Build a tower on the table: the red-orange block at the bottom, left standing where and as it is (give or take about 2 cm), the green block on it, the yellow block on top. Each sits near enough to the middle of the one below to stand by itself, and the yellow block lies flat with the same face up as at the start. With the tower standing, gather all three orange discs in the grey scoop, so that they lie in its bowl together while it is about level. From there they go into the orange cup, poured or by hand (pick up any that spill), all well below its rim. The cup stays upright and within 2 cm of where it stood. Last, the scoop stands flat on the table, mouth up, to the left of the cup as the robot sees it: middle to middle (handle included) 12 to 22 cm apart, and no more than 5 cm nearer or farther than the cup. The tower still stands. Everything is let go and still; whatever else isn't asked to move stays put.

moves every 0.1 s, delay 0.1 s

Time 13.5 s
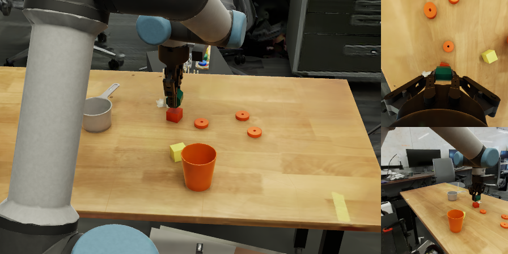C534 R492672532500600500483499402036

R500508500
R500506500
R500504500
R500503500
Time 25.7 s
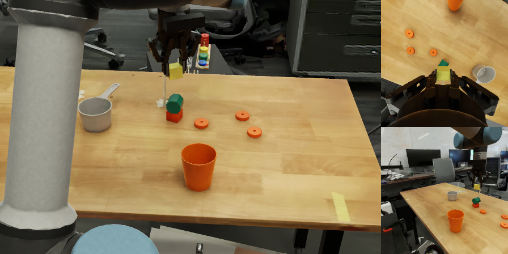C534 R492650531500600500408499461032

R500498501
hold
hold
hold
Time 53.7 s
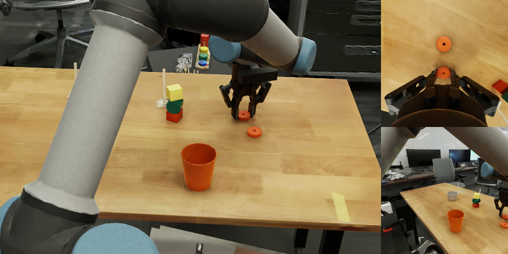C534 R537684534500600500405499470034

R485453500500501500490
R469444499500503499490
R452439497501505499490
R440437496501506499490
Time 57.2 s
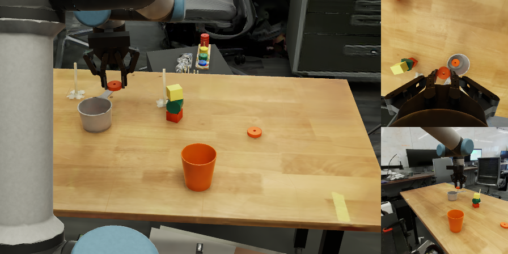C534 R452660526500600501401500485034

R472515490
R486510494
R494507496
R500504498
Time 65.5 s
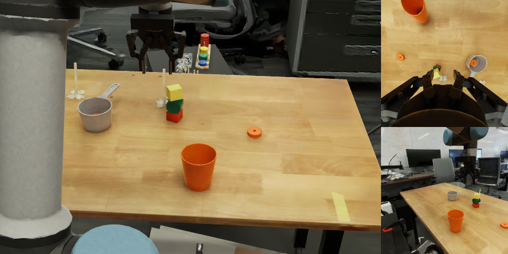C534 R486648522500600500400500502055

R608551495
R633564483
R602549483
R612555474
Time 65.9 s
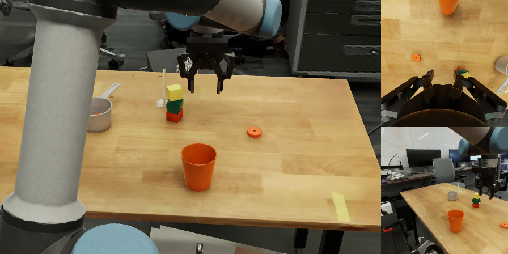C534 R515661522500600500400500502055

R597548473
R573537478
R548525484
R527514490
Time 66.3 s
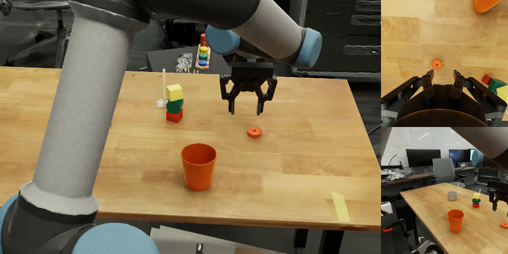C534 R538672518500600500400500502055

R514508494
R507504496
R504502497
hold
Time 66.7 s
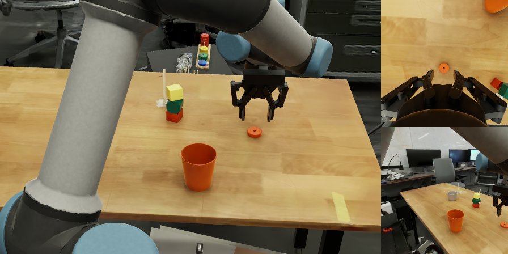C534 R543675516500600500400500502055

hold
R498499501
R498499501
R498499501
R498499501
R498499501
R498499501
R499499501
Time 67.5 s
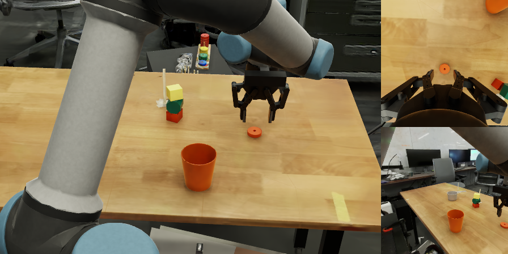C534 R544675516500600500400500502055

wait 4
R501503501
R501508501
R501512501
R500516500
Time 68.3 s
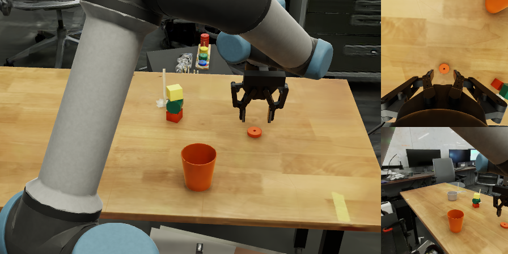C534 R543676516500600500400500502055

R500519500
R499521499
R499521499
R499520499
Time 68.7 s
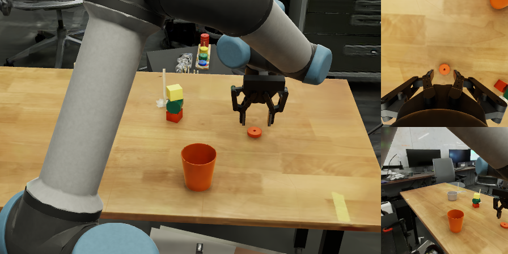C534 R543679516500600501400500502055

R499517498
R499515498
R499512498
R499510498
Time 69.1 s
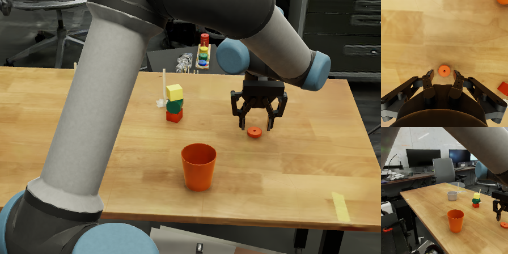C534 R543682516500600501400500502055

R499508498
R499506498
R499505498499500500460
R499505498499500500460
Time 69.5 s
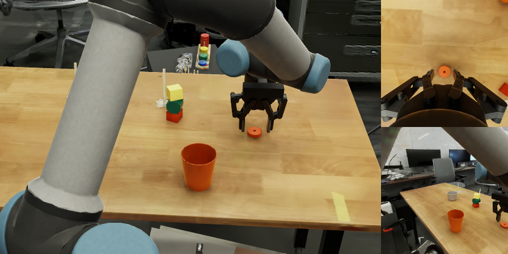C534 R543683516500600501400500502055

R499504499499500500460
R500503499
R500502499500500500460
R500499499500500500467
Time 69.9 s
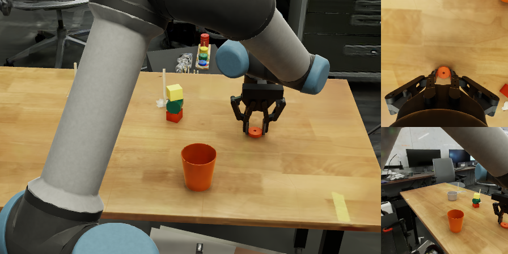C534 R543684516500600500400500502033

R500498499500500500467
R500498499500500500467
R500498499
R500498499
R500498499
R500498499
R500494499
R500490499
R497481499
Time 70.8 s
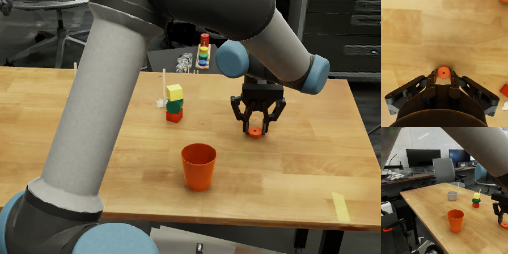C534 R543684516500600500400500502033

R494472500500501500490
R478461502500503500490
R463453505500504500490
R449447506501505500490
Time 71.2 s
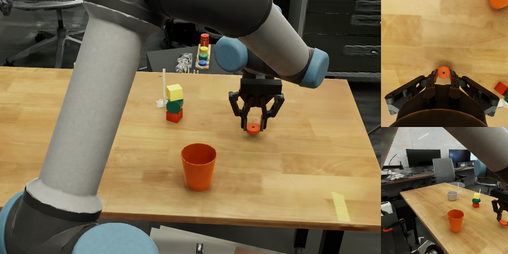C534 R541679515499600499400499503033

R439443507501506499490
R433442507501506499490
R430442507501507500490
R446455505501505500490
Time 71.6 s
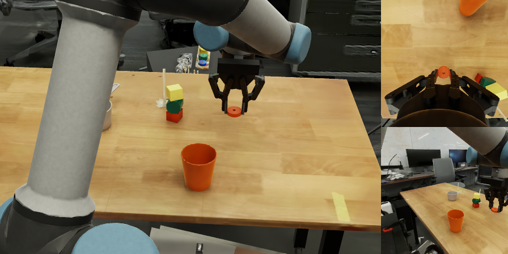C534 R527667517500600499400500508033

R446455505501505500490
R445454506501505500490
R448456506501506500490
R451458506501506500490
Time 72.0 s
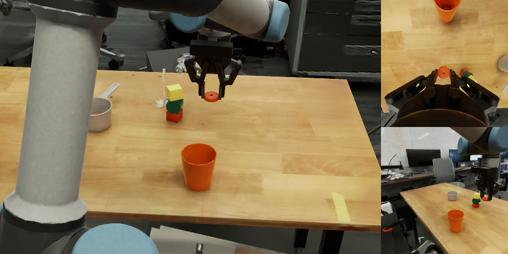C534 R513658517499600499401500512033

R464468505501505499490
R477476504501503499490
R487484503
R494488502
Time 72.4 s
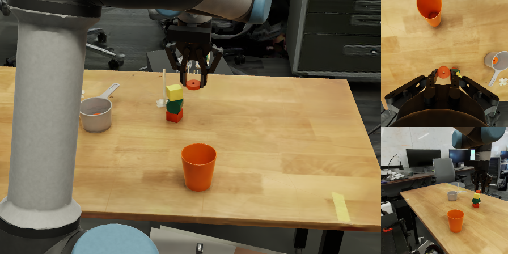C534 R504651518500600499401500516033

R498491502
R499492501
R500493501
R501495501
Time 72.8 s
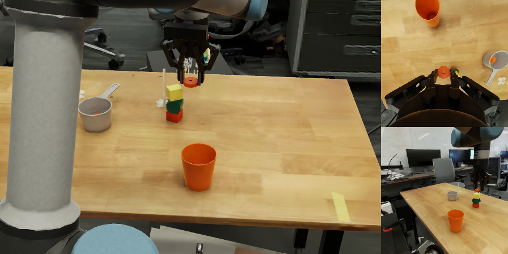C534 R503649518500600499401500517033

R501497501
hold
hold
hold
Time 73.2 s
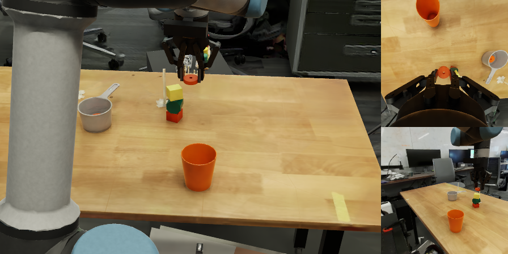C534 R503648519500600500401500517033

hold
R500502499
R500502499
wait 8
R484505505
R441516516
R383531524
R390529522
R352538519
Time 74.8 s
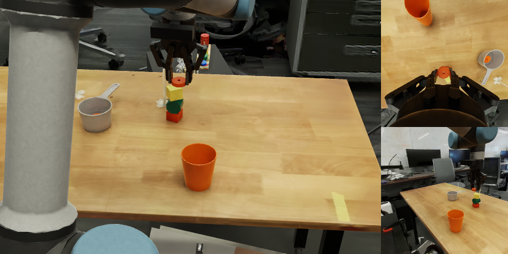C534 R491652521500600500401500517033

R386528512
R370532505
R384528500
R412521499
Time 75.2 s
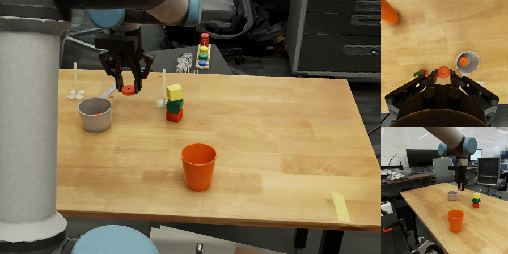C534 R461660524500600499401500517033

R441513498
R466506499
R482502500
R491500501
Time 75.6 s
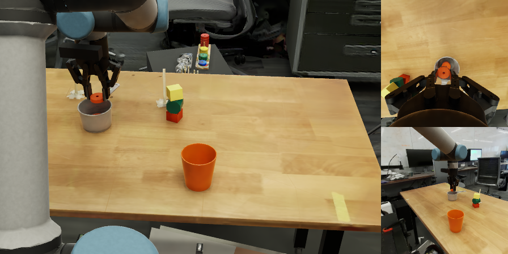C534 R444665523500600499401500517033

R495499502
R497499502
R499499502
hold
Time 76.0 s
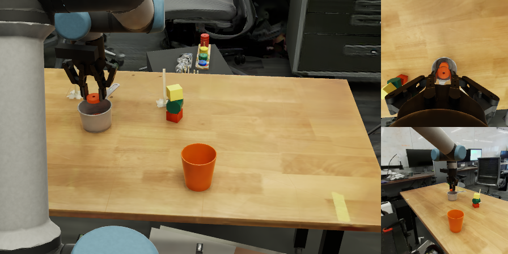C534 R443665523500600500401500517033

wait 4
R501505499
R501510499
R501515499
R501519499
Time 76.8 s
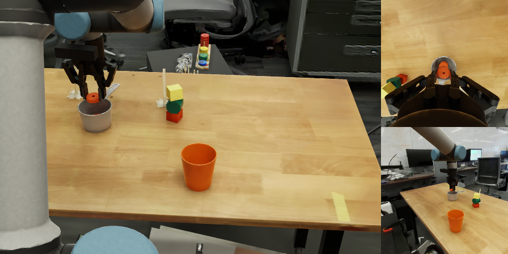C534 R442665523500600500401500516033

R501521499
R501522499
R501521498
R501519498
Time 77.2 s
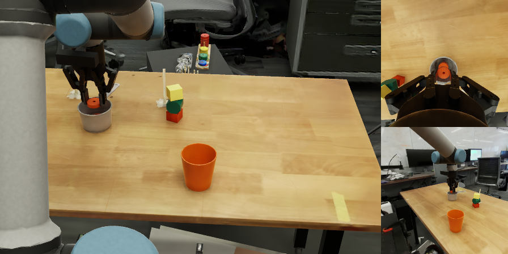C534 R442669523500600500401500516033

R501516498
R501513498
R501510498
R501507498
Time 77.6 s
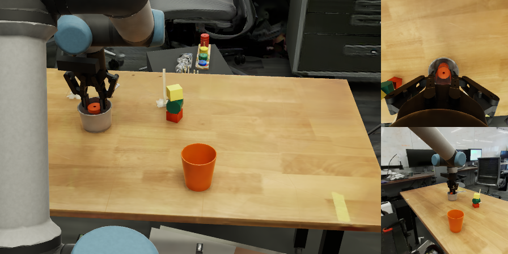C534 R442673524500600500401500516033

R501505498499500500514
R501504498499500500507
R501503498499500500507
R501502498499501500507
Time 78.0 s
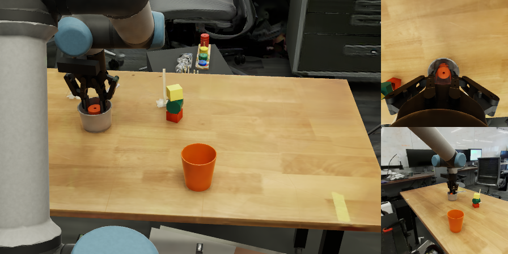C534 R442674523500600500401500516033

R501502498500501500507
hold
hold
hold
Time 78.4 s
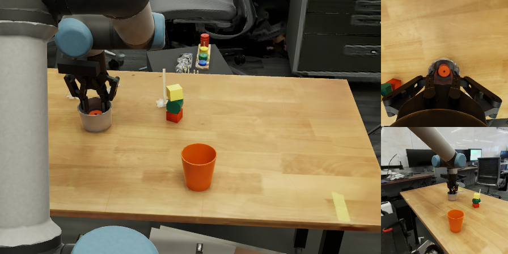C534 R443675523500600500401500517040

hold
R500498501
R499498501
R499498501
R499498501
R499493501
R499489501
R500477501500499500508
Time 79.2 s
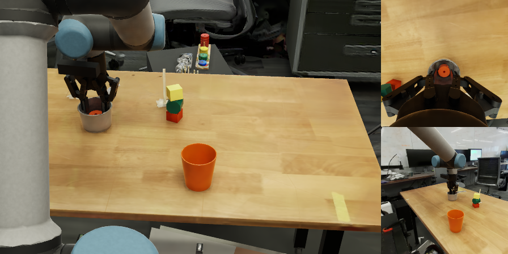C534 R443675523500600500402500517040

R500467501500499500508
R502462509494501502508
R505460517488503504508
R507468521484505505500
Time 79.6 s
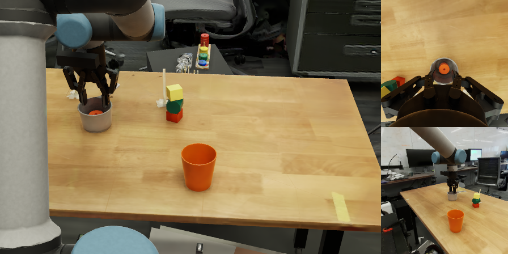C534 R443668523500600499401500517047

R508478523482505505500
R508487522482505505500
R507493521483505505500
R505497516487504504500
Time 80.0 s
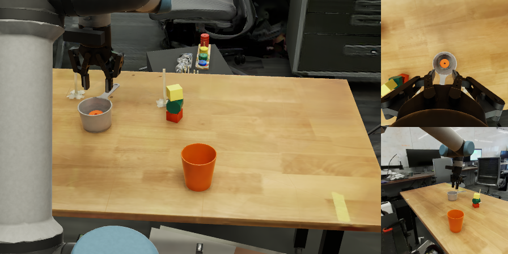C534 R444662529496599485402499521048

R505500514489503503500
R504502513490503503500
R504503513490503503500
R504504513490503503500
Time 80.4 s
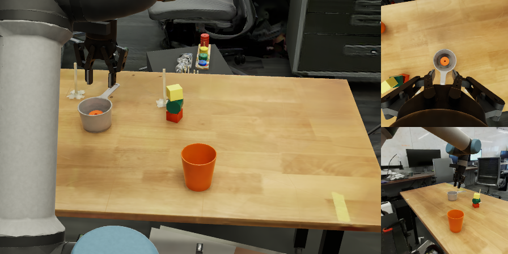C534 R446661532493597475403499524048

R504504512490503503500
R504504511491503502500
R504504510491502502500
R503504507493502502500
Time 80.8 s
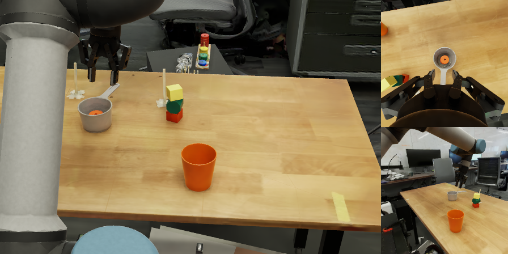C534 R447661535490594468404499526048

R502504507494502502500
R502504506494502502500
R502505506494502502500
R502505506494501502500
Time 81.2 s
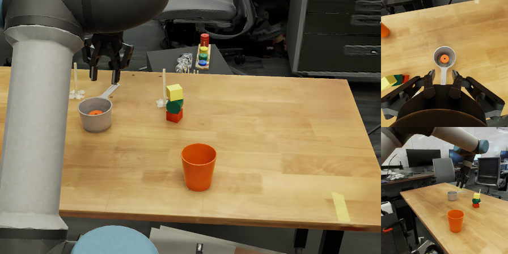C534 R447661537489592464404499528048

R502505506495501501500
R502505505495501501500
R501504505496501501500
R501504504496501501500
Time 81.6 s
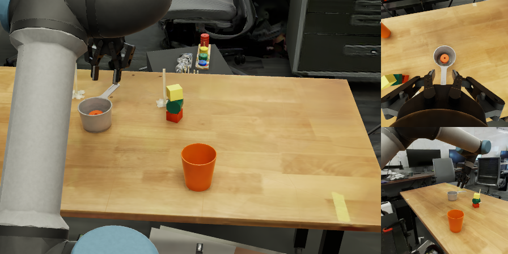C534 R448662538488591460404500529048

R501504504496501501500
R501504504496501501500
R501504504496501501500
R501504504496501501500
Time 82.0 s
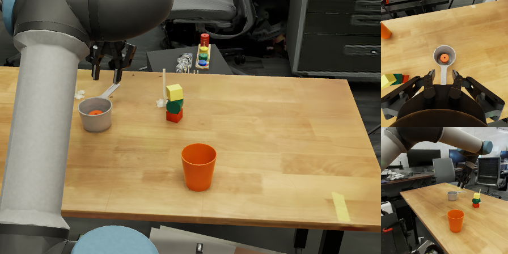C534 R448662539487589457404500529048

R501504504496501501500
R501505504496501502500
R501505504496501502500
R501505503496501502500
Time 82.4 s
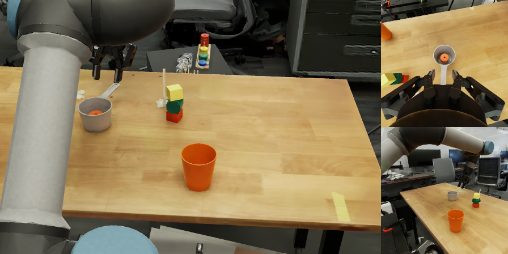C534 R448662540486588455405500530048

R501504503497501501500
R501504502
R501503502
R500503501
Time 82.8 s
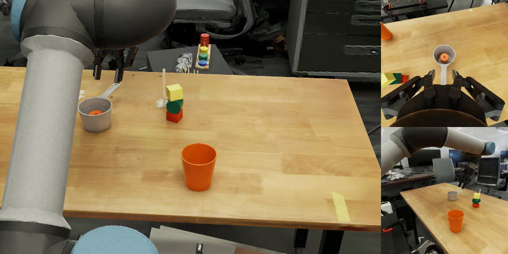C534 R448663541485587453405500531048

R500503501
R500503500
R500502500
hold
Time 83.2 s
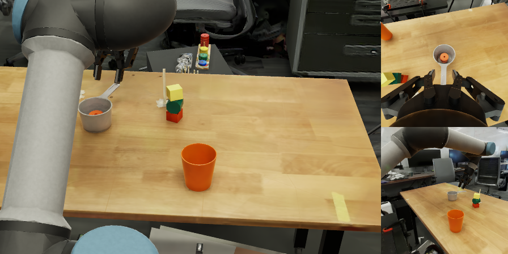C534 R448663541485587452405500531048

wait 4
R500504500
R500508500
R500513500
R500516499
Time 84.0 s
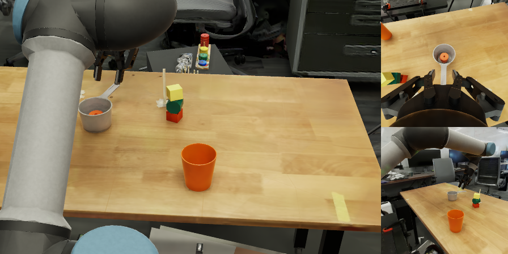C534 R448664541485587452405500531048

R500518499
R500519499
R500520499
R500520499
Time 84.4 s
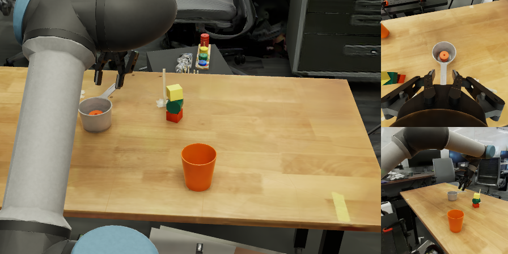C534 R448668541485587453405500531048

R500519499
R500518499
R500515499
R500513499
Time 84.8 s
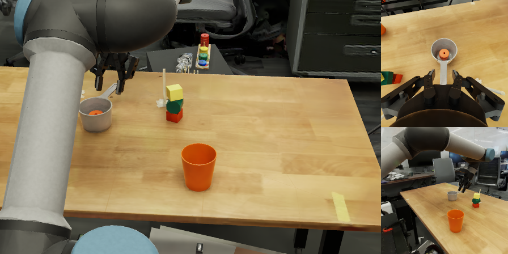C534 R448672541485587453405500531048

R500510499
R500507499
R500505499
R500504498
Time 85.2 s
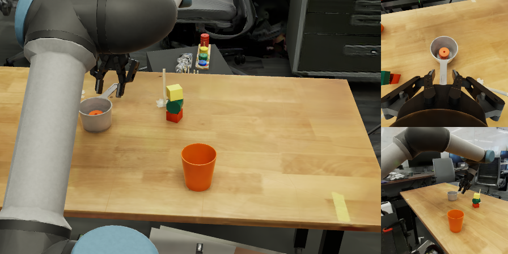C534 R448674541485587453405500531048

R500503498499501500460
R500502499500501500460
R500501499500501500460
R500500500
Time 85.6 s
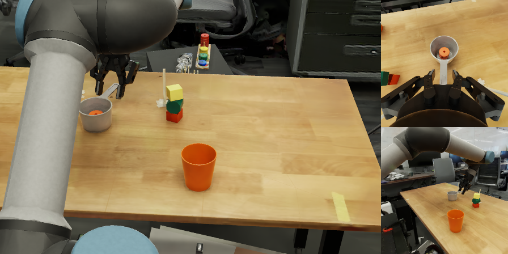C534 R448675541484587452405500531043

R500499500500500500462
R500497501500500500477
R500497501500500500482
R500497501500500500482
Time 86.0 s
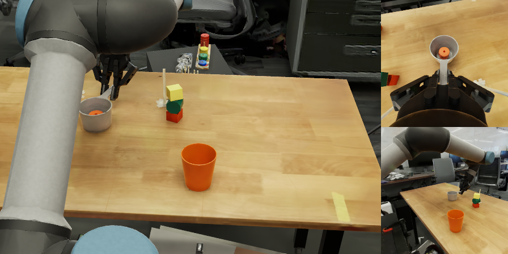C534 R448676540484586452405500532018

R500498501500500500482
hold
hold
hold
